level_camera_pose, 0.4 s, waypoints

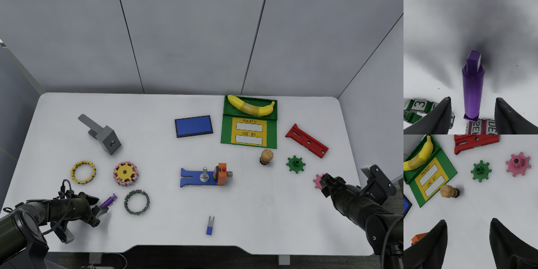R 331 687 211, -2 80 60, 69 44 -57, 38. L -307 922 221, 42 86 29, -73 13 67, 40. Camera 952, 2 89 46, 100 -2 0
R583672303498580560569544443038 L423730305542586529427513567040

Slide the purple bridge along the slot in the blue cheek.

L425734306542586529427512568041
